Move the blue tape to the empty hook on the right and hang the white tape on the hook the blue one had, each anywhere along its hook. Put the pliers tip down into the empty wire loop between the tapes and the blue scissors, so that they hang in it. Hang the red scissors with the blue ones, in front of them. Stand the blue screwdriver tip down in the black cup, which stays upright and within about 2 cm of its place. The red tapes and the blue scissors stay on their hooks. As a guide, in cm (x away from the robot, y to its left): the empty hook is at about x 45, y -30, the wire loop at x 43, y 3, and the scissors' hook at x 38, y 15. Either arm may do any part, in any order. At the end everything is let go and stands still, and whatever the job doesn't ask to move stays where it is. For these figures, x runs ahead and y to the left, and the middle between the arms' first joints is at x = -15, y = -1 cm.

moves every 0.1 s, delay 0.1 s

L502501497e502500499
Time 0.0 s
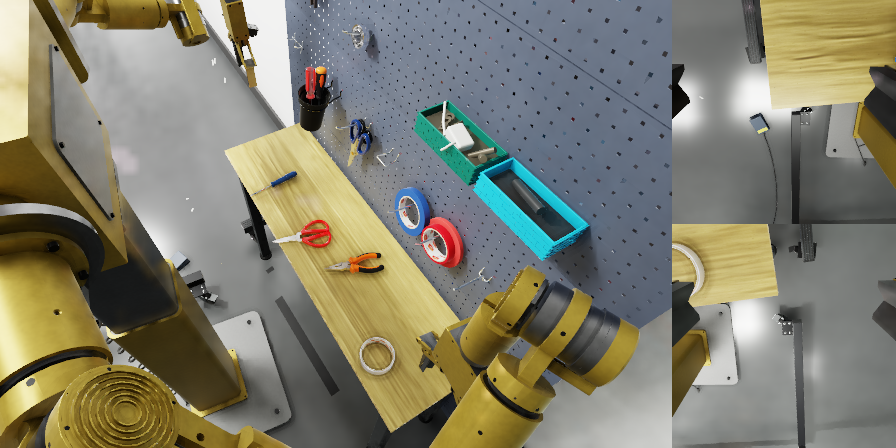C555 R539689298499600499539500408091e520637253 L433686509502600500541499409091e393640534

R499501501 L509504488499500500500e508500495
R499501501 L516508476498501501500e514500491
L522512465498502501500e521500487
L526516455497503501500e525500482
L528519446497503502500e529499478
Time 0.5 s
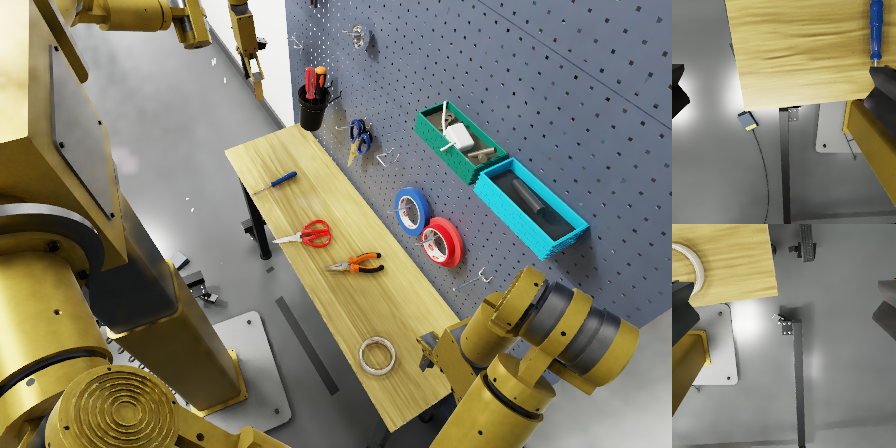C555 R539689298499600499539500408091e520637253 L438690500500600497540497408091e397640531

L530522440498503502500e533498473
L530525436499504501500e535497469
L528527433500503501500e535495466
L526529433501503500500e535493462
L525530434503504498500e533492459
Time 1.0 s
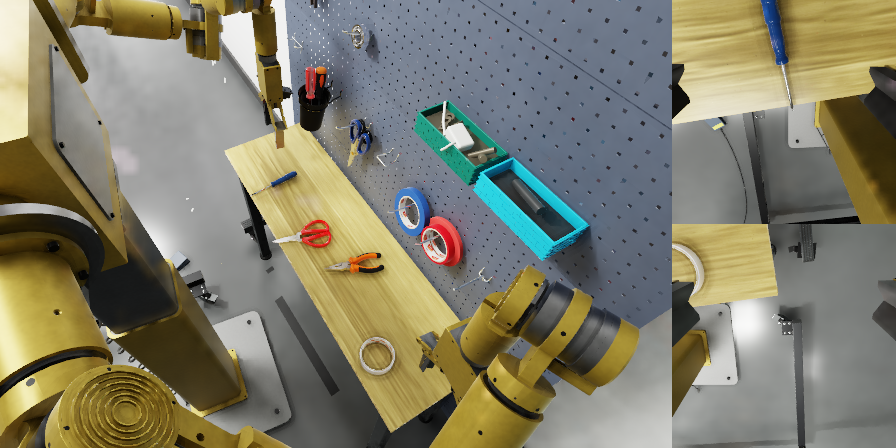C555 R539689298499600499539500408091e520637253 L455705464496600492536494407091e415639515

L523531438504505497500e531490457
L522530443504505496500e528489457
L522529448505504494500e524489457
L521526454505505493500e520489458
L520523461505506493500e517489460
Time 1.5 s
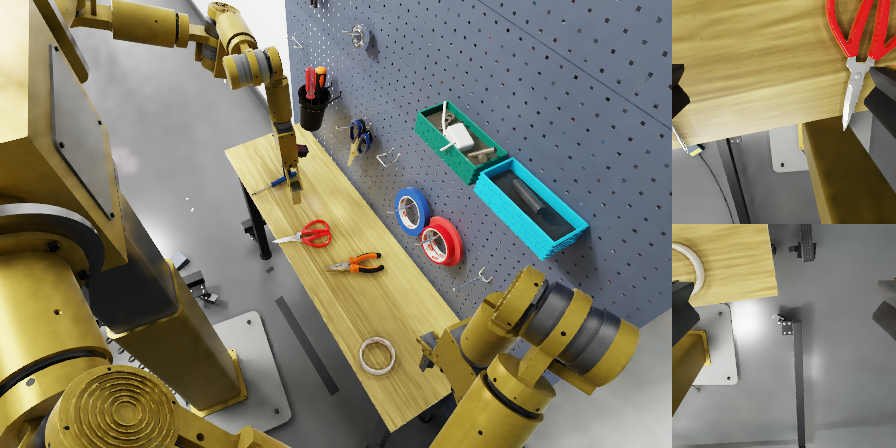C555 R539689298499600499539500408091e520637253 L466722436501600497531497405091e428635496

L520519468504505493500e513489464
L518515473504504493500e510490469
L516511479504504493500e507492473
L512507485503503494500e505494481
L508502491501502497500e503495489
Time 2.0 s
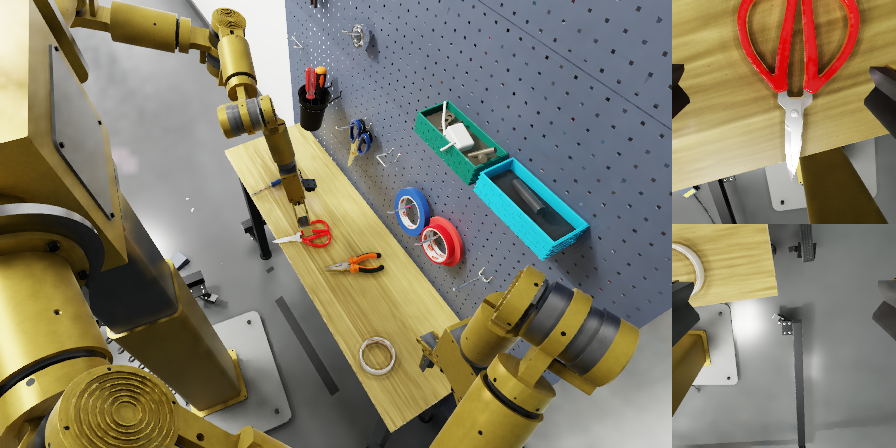C555 R539689298499600499539500408091e520637253 L475733419514599503523500403091e435630479

L505499497e502497495
L503498499
L502497499
L502497500
L502498500
L503498499
L502498499
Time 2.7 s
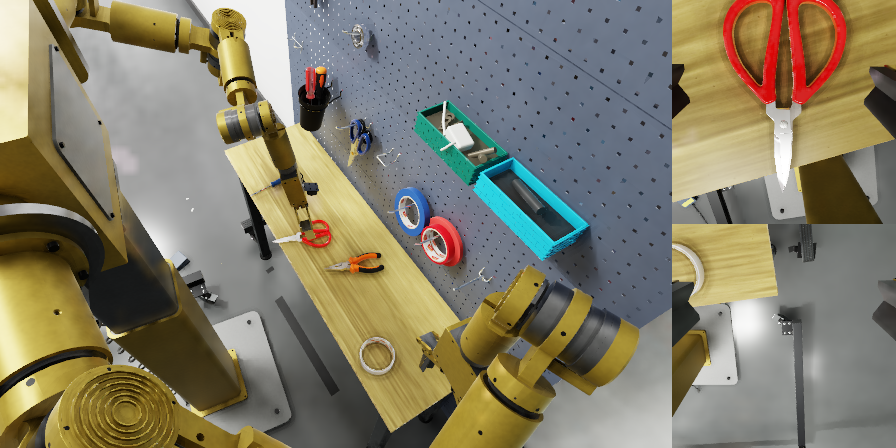C555 R539689298499600499539500408091e520637253 L477734418516599504522500402091e435629477

hold
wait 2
L495502499500500500491
L489504498500500501491
L487506497500500502485
L488506497500500502491
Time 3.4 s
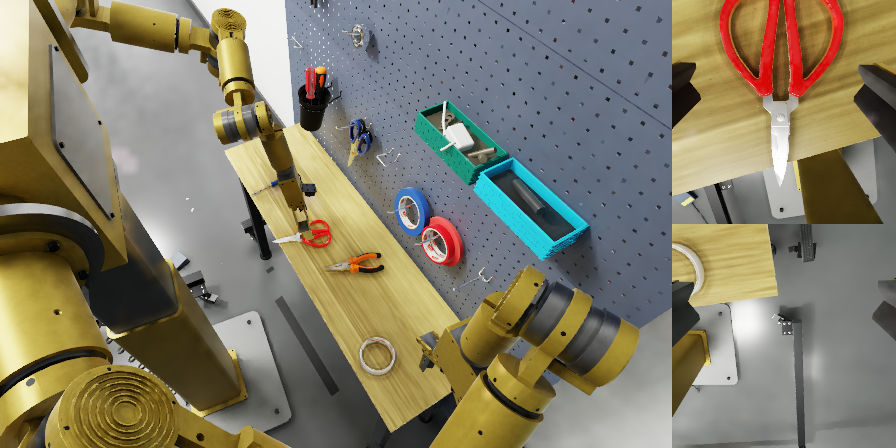C555 R539689298499600499539500408091e520637253 L475734417515599504522500402081e435630477

L488505497500500502487
L488505497499500502492
L488505496499500502486
L487506497500500502491
L487505497500500502486
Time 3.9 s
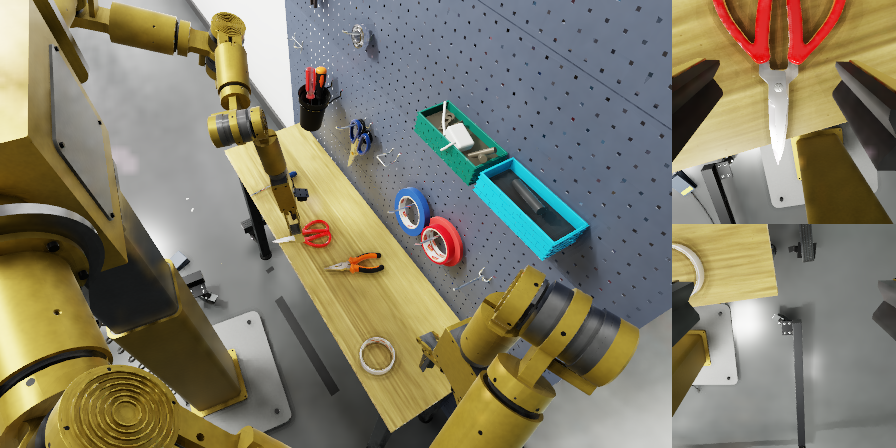C555 R539689298499600499539500408091e520637253 L470736415513599503522500402063e435631476

L488505497500500502492
L489507497499500502488
L489508497499500502493
L493510499500500501494
L496511499
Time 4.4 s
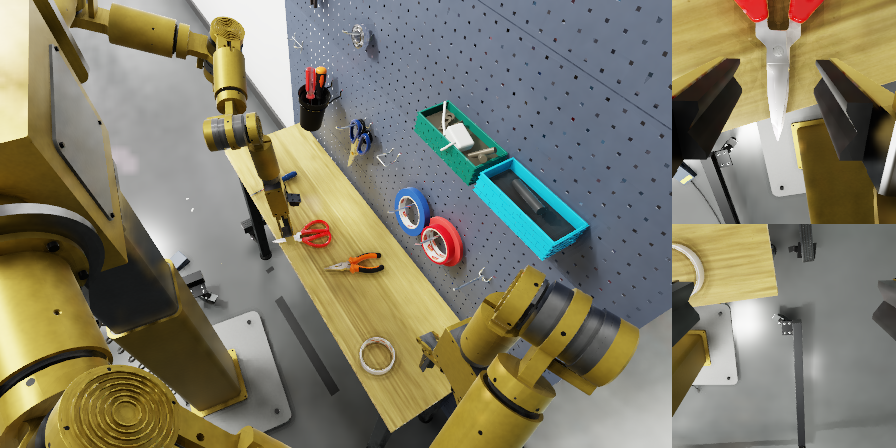C555 R539689298499600499539500408091e520637253 L463740414509600502522500402042e434634476

L498512500
L499512500
L499507500500500500460
L499502500500500500460
L500500500500500500473
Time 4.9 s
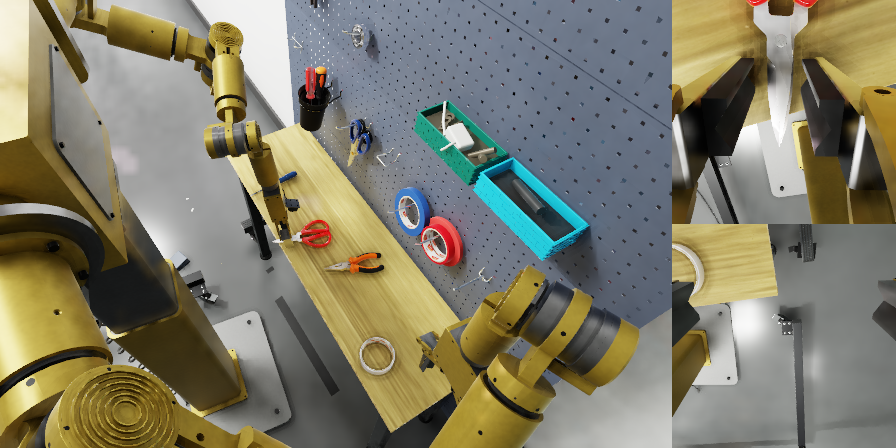C555 R539689298499600499539500408091e520637253 L462745414508600502522500402021e432637475

L500500500500500500487
L500500500500500500487
L500500500500500500487
L500494500501500499490
L500489500
L498488497503502493490
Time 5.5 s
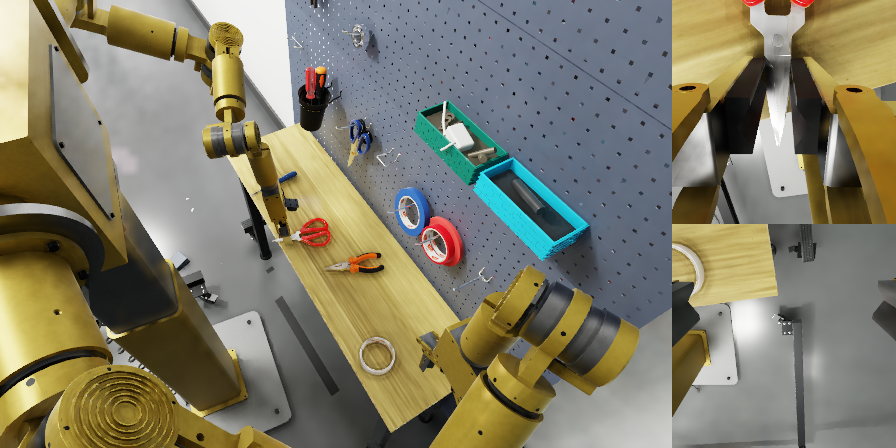C555 R539689298499600499539500408091e520637253 L462744414509600503522501403014e432637475

L498488498505502487490
L493489496506503486490
L493489495507503486490
L492489494507504486490
L493488494506504485490
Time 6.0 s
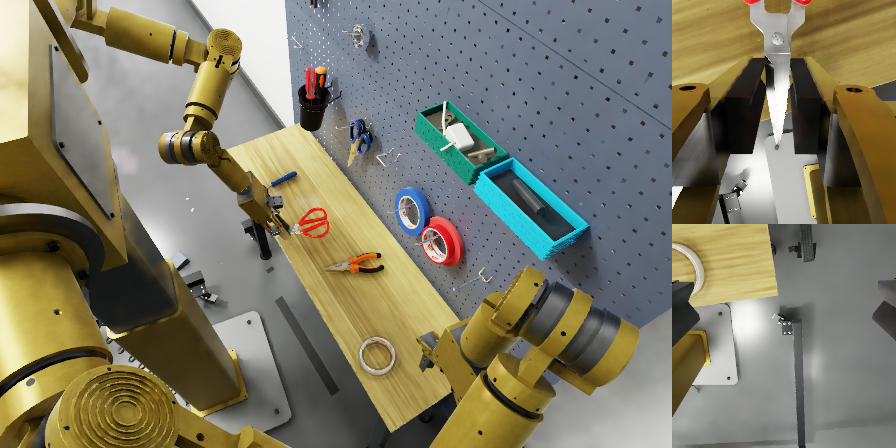C555 R539689298499600499539500408091e520637253 L461737414533593514521508403014e432638469

L493492494505503489490
L494495495504502493490
L497497496501501496490
L498500497
hold
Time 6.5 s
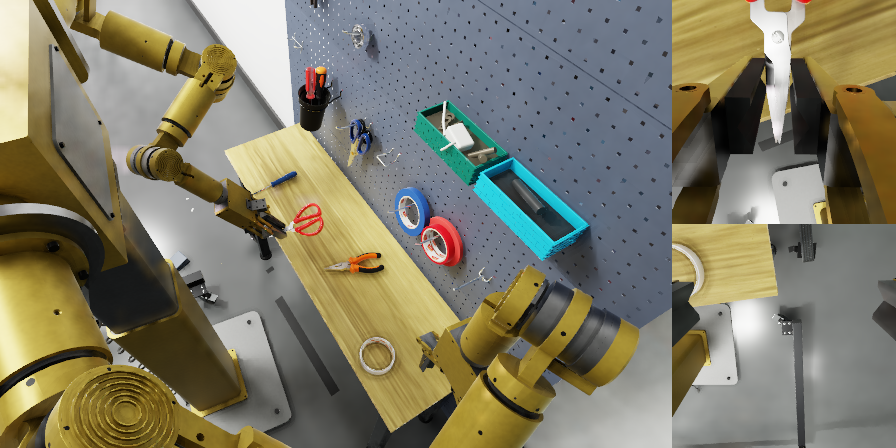C555 R539689298499600499539500408091e520637253 L459734412548586519519511403014e430641460

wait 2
L506500508503499498490e499501499
L521497528508498490490e497505499
L537489548514499480490e494511500
L544477559519500474490e491516500
L543463556520501469490e489518499
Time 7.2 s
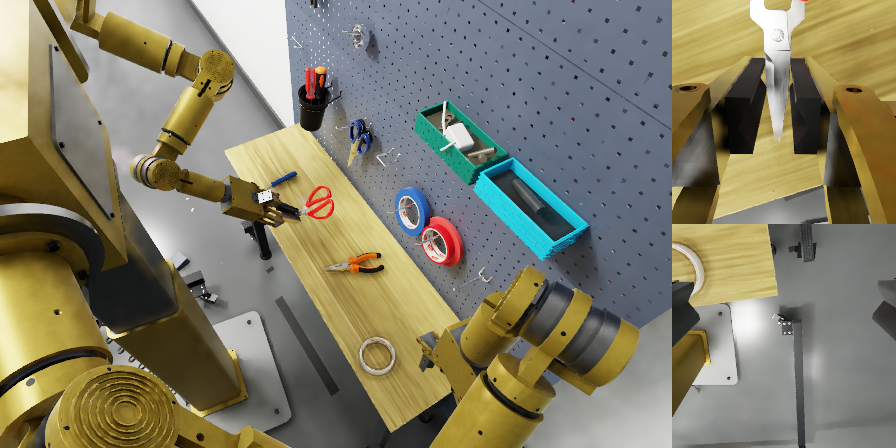C555 R539689298499600499539500408091e520637253 L468731422561574529523519404014e429643459

L535451543518504466490e487520499
L521446525516508467490e486520500
L507450510512510471490e487518501
L498460500508510478490e490514501
L495477497504507487490e494508501
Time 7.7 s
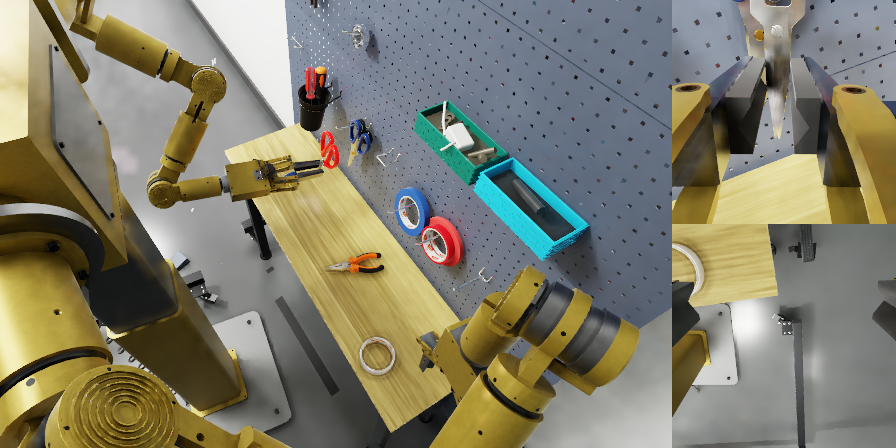C555 R539689298499600499539500408091e520637253 L485702442593510535530531410014e422653458

L497493499502503496490e497503500
hold
hold
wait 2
L505500502
L510500505
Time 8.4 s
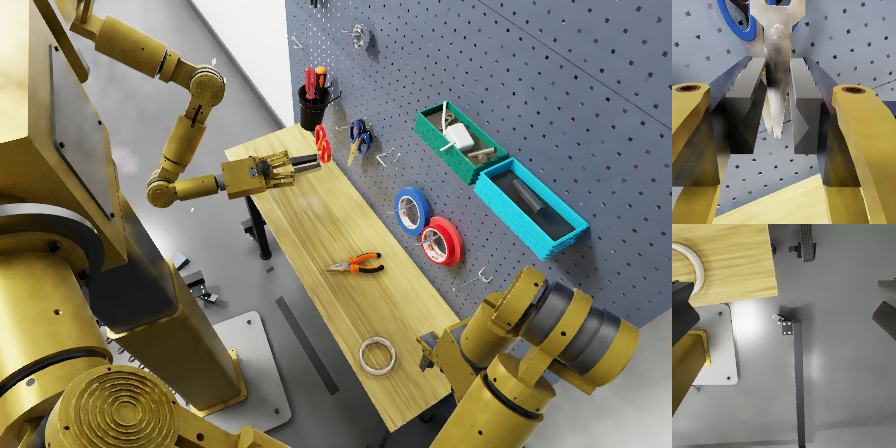C555 R539689298499600499539500408091e520637253 L484698441595502531529531409014e421655459

L512499507
L513499506
L513499506
L512499507
L512500507
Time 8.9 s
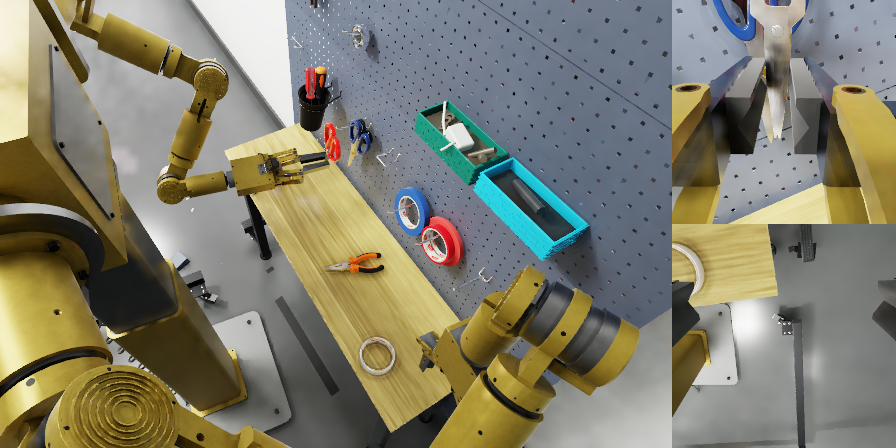C555 R539689298499600499539500408091e520637253 L490699444595503531528532409014e423652461

L512502507
L511503507
L510504507
L509505507
L509505507
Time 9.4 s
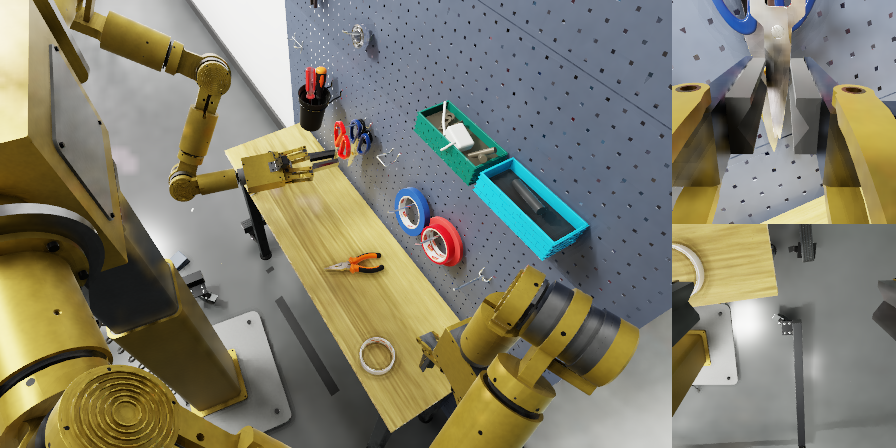C555 R539689298499600499539500408091e520637253 L495701448595503531528532409013e425651464

L507505506
L505505506
L505506506
L505506506
L503503504500500500532
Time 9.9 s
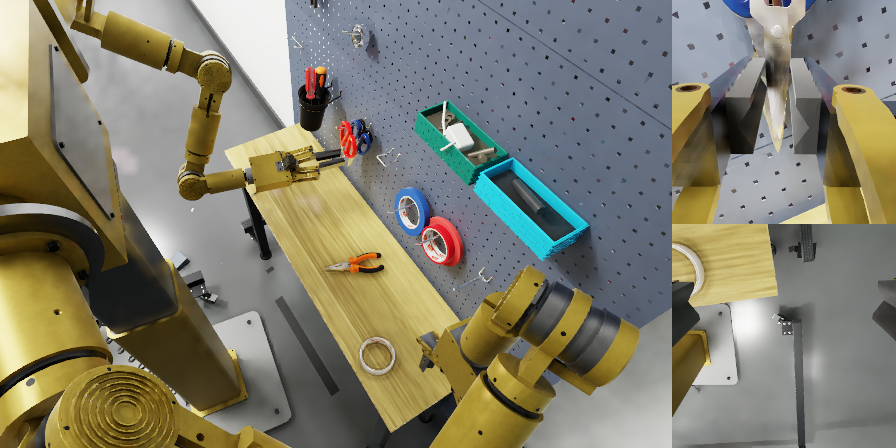C555 R539689298499600499539500408091e520637253 L499703451595503531528531409013e425651465

L500501501500500500532
L500500500499500500527
L500500500499500500508
hold
hold
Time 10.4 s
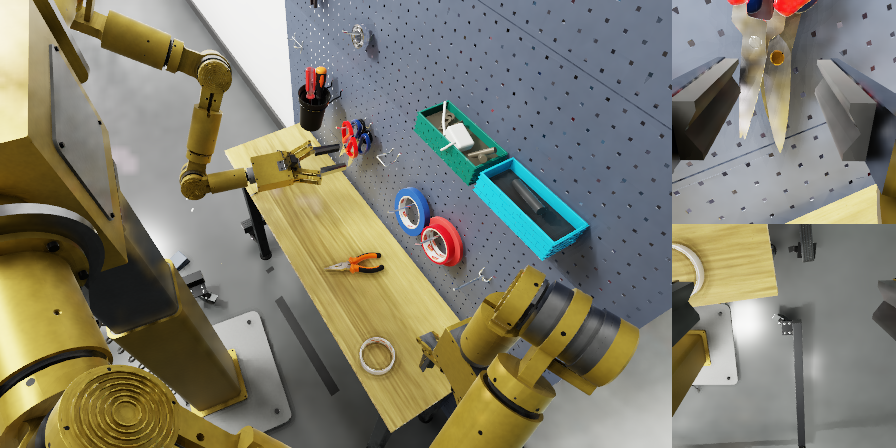C555 R539689298499600499539500408091e520637253 L500704452595502531529531409044e425651466

hold
L495500498
L490500497
L488501496
L488501496
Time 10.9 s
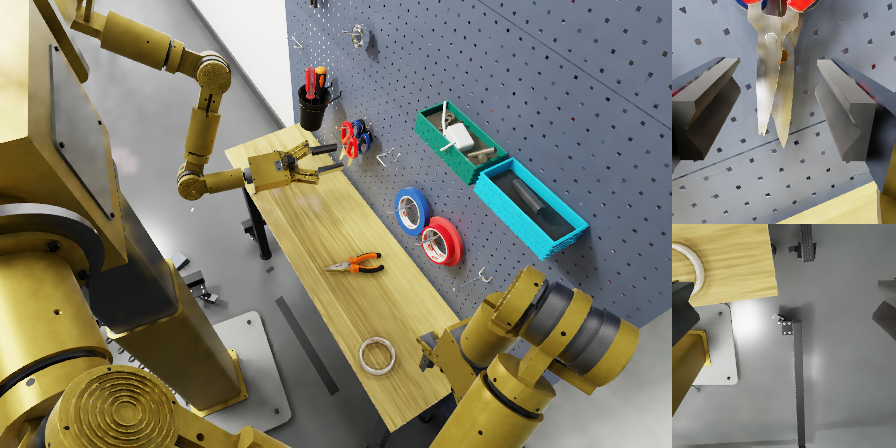C555 R539689298499600499539500408091e520637253 L497703452595502531529531410044e424652466

L492501497
L493501497498499503500
L492500496496498505500
L495500497497498504500
L495500497496498505500
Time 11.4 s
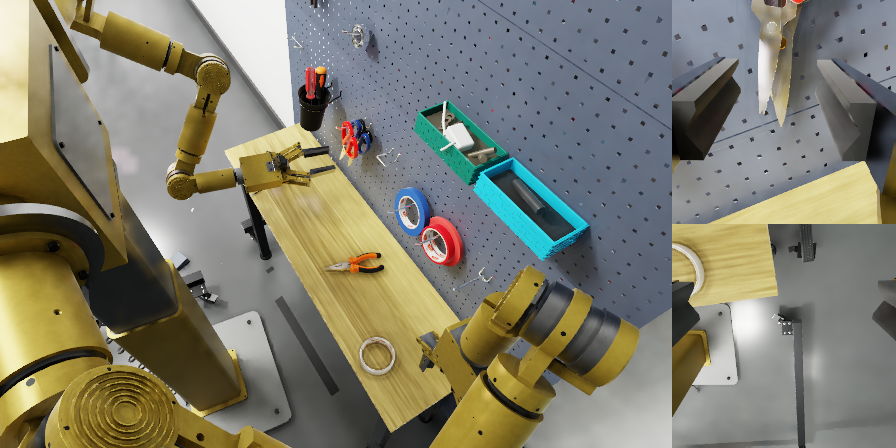C555 R539689298499600499539500408091e520637253 L492704450594508533529529409044e424652466

L494499496494497507500
L495498496494497507500
L497498497497498504500
L495496498495497507500
L493493496491495511500
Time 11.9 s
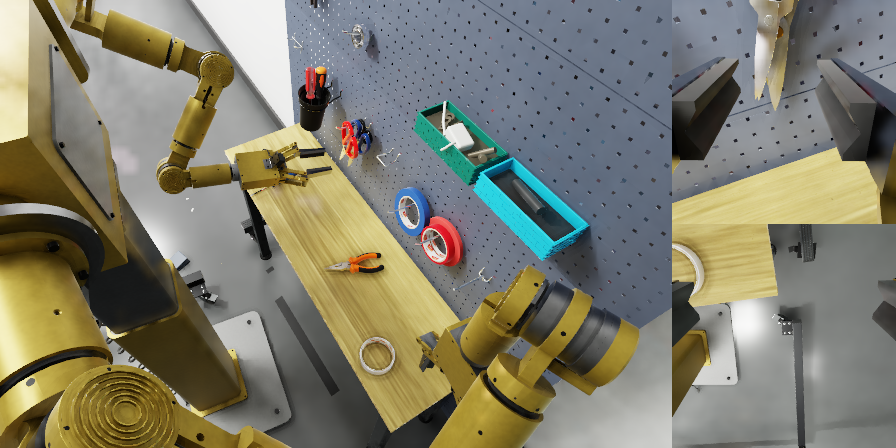C555 R539689298499600499539500408091e520637253 L489704448591521536531524408044e427648467

L494490495490495511507
L494490495491495511507e505490512
L496492497493496508506e502496510
L497496498494497505500
L498498499498499503500
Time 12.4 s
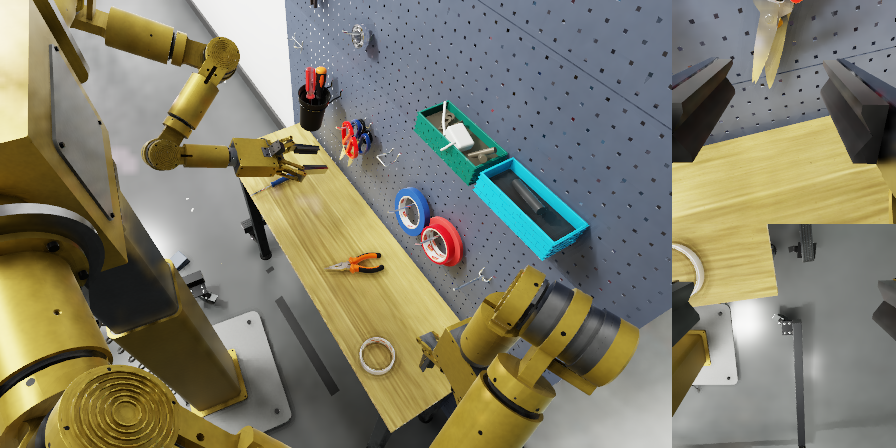C555 R539689298499600499539500408091e520637253 L486700445582543538534516407050e430643471

hold
hold
hold
L499508507500498503500e500500506
L493528526499494512500e498500521
L482549546496490522500e495499542
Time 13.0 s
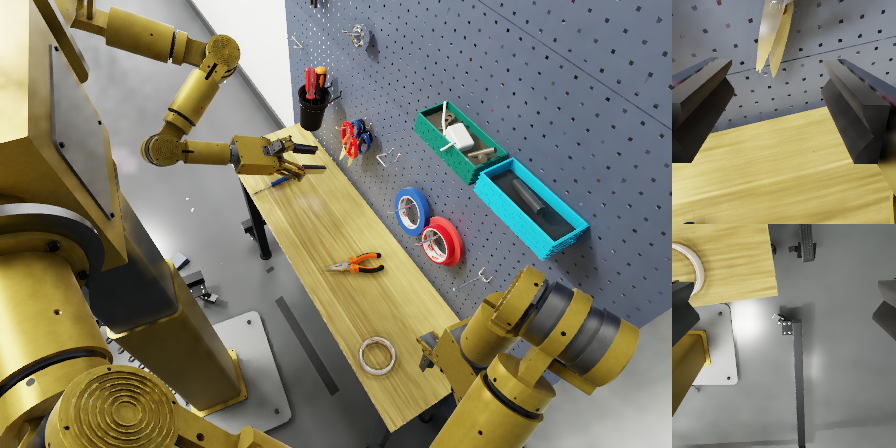C555 R539689298499600499539500408091e520637253 L485703448578549539535518408051e429642475

L470560556491487529500e490498558
L460559554486485531500e483495567
L455548542481484528500e476493569
L459531525477485522500e471491566
L469514512476487516500e469490558
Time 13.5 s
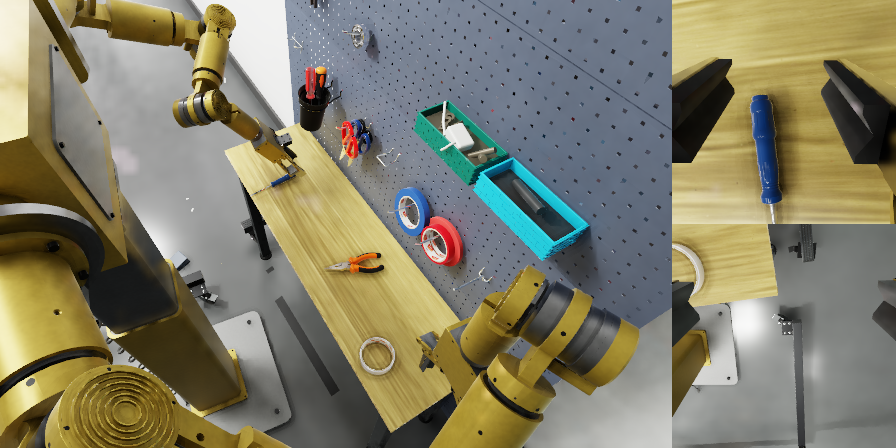C555 R539689298499600499539500408091e520637253 L465731469532589533546516413051e422640503

L482501505480490510500e473490544
L493497503488494504500e482494526
L499498503496497501500e493498509
L499500502
hold
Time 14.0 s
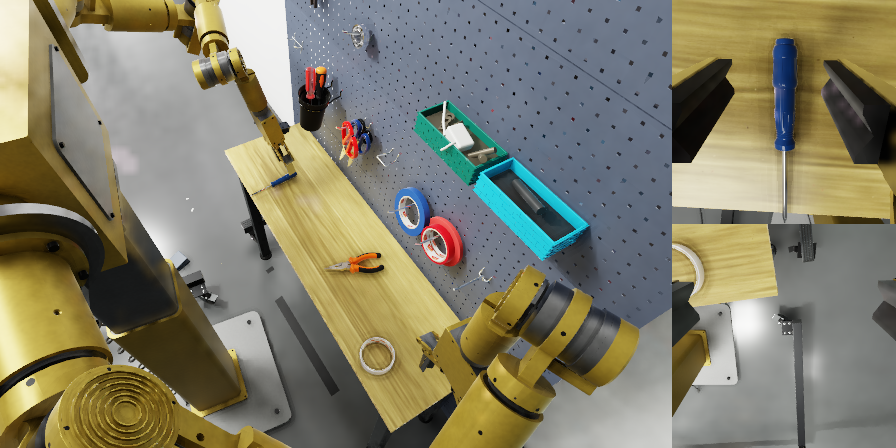C555 R539689298499600499539500408091e520637253 L458733471517598512556501417051e412636521

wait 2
L500505499
L501510498
L500512498500499500495
L500511499500499500495
L500511499500499500494
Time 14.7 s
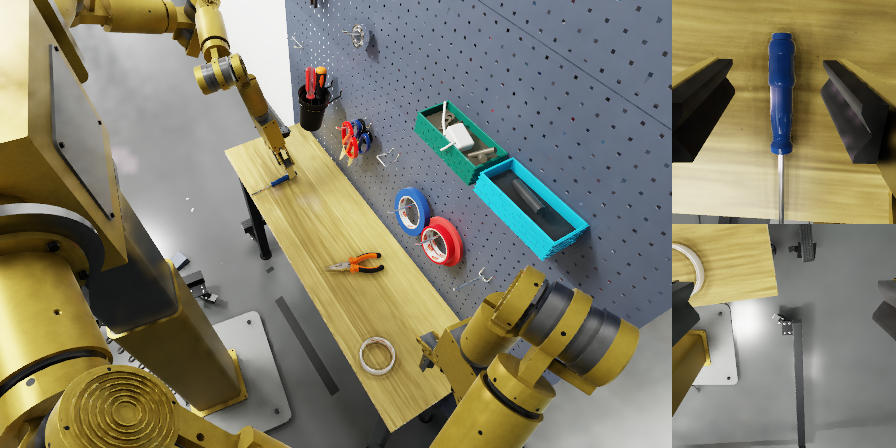C555 R539689298499600499539500408091e520637253 L458736470517598512556501417050e411638520

L501511500e495512495
L500511500e494512496
L499512500
L500511501
L501510501
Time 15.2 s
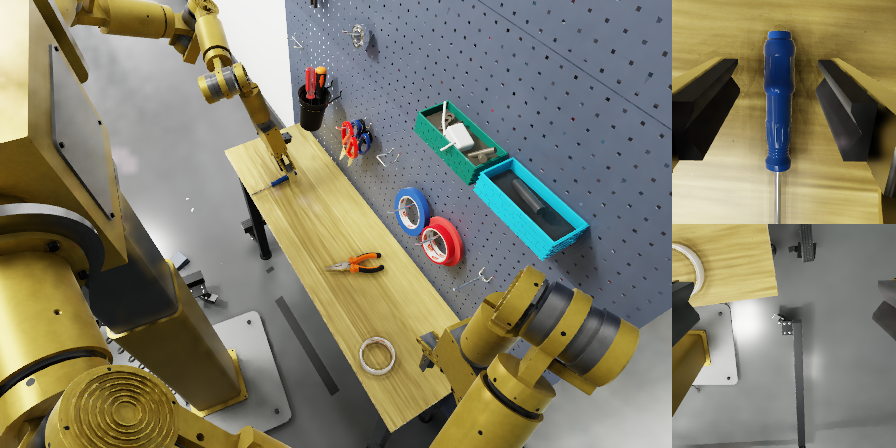C555 R539689298499600499539500408091e520637253 L459742470517598512557500418045e410642518

L500506501500500501460
L500502501500500501460
L501500500500500500469
L500500500500500500482
L500500500500500500482
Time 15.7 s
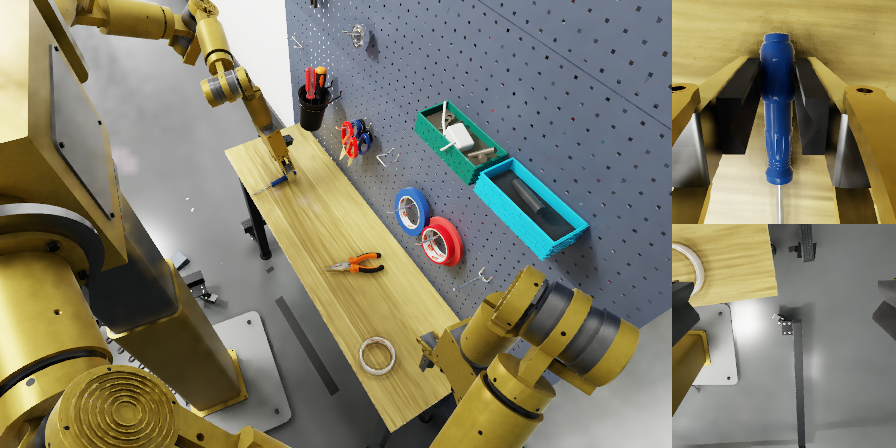C555 R539689298499600499539500408091e520637253 L459745471516598512557501418019e409643518

L500500500500500500482
L500494499501500499490
L500488500
L501486499504500495490
L502486500507500492490e499513489
L500487498508501492490e498517485
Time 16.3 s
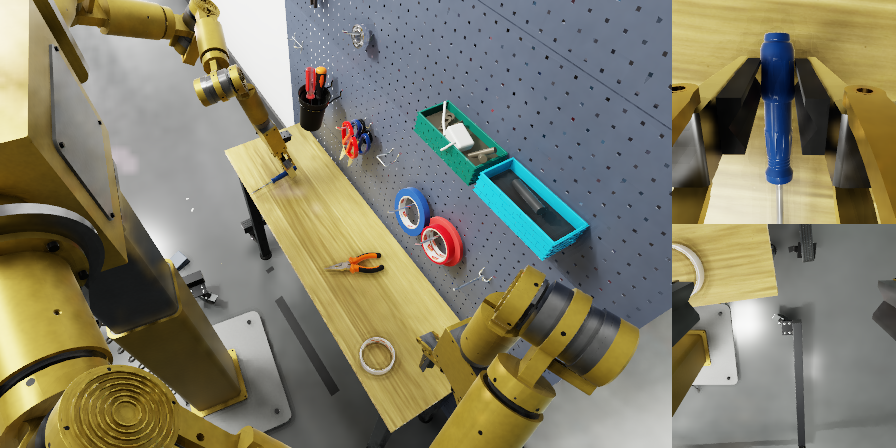C555 R539689298499600499539500408091e520637253 L460740472521596518558502418019e410643516

L497488497508500492490
L498488496507501492490
L499488497507501492490
L499487497508500492490
L499487497508500492490e497520476
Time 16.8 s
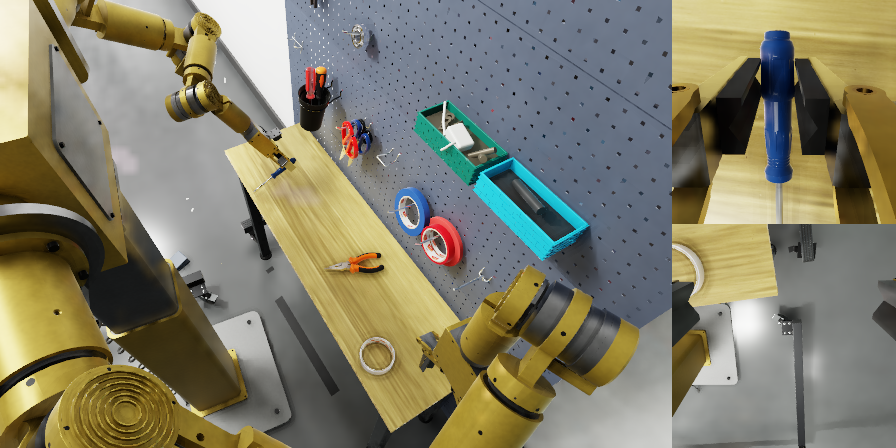C555 R539689298499600499539500408091e520637253 L460732472536587533559506419019e411650508

L499488496508501492490e493521477
L496490496508500493490
L497488496508500493490
L499487497508501492490
L500487497508501492490e492515480
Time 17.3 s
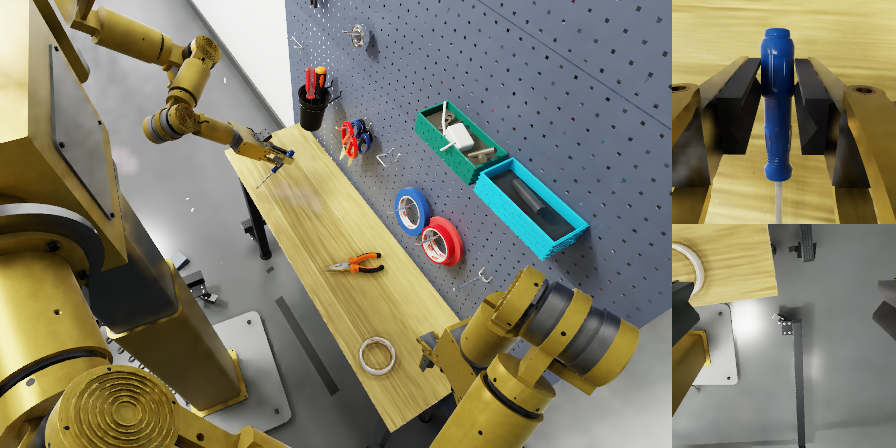C555 R539689298499600499539500408091e520637253 L460725472547576545560510421019e410657497

L499487498508500492490e490515480
L497489497507499492490
L499488498508500492490
L500490498507500493490
L500492498505500494490
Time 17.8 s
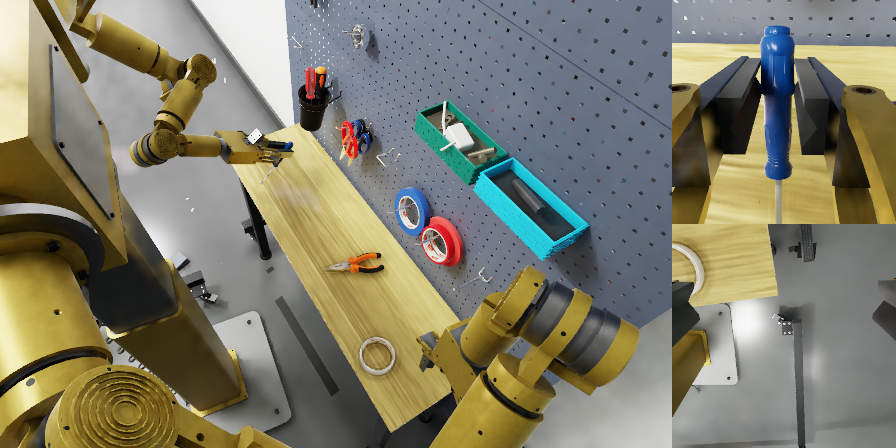C555 R539689298499600499539500408091e520637253 L461717472559557557562513423018e408664486

L499495499503501497490e494506495
Le494504499
L499501501
L500500500
hold
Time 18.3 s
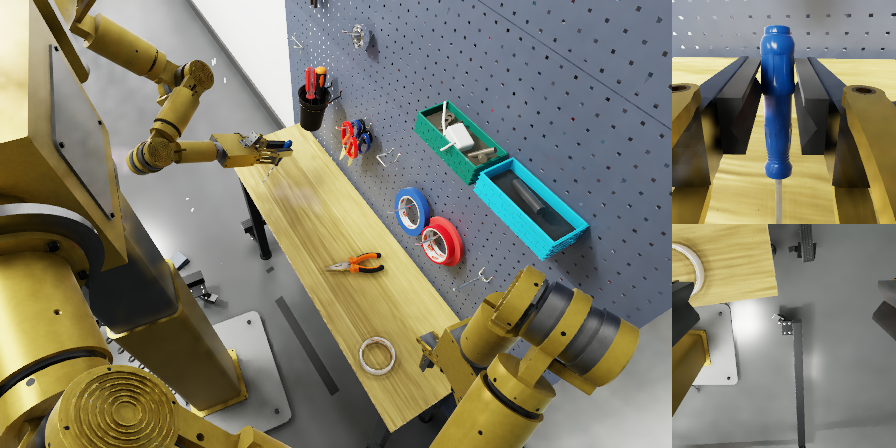C555 R539689298499600499539500408091e520637253 L460716471562553558562513423018e406665484

L503498499e500500499
L511490494500501498490e500501497
L520479488500503494490e500501494
L526468485501504492490e500501492
L531458484503505491490e499502489
L532449485504504489490e499502488
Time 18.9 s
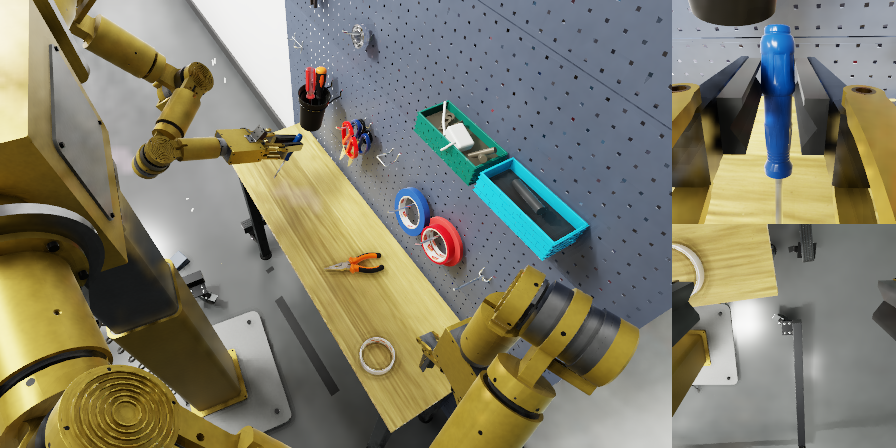C555 R539689298499600499539500408091e520637253 L470704467569545556559510420018e406666481

L529442490505502488490e499502486
L525437495506501488490e498503486
L518435501508499488490e498503486
L510436507509497489490e498502485
L504439511510495490490e498502486
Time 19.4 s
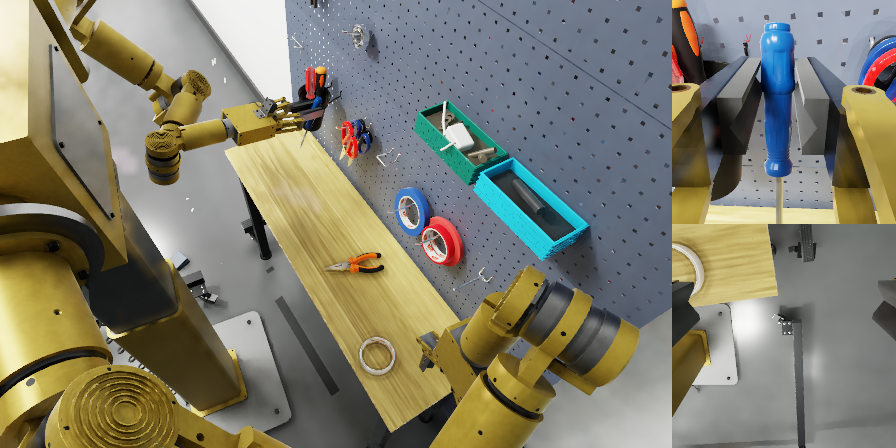C555 R539689298499600499539500408091e520637253 L484670465578520559558510419018e406667474

L498446514510493492490e498502486
L494454514508493494490e498502488
L492463512507494495490e498502490
L492474510505495497490e498501493
L494486506503496499490e499501495
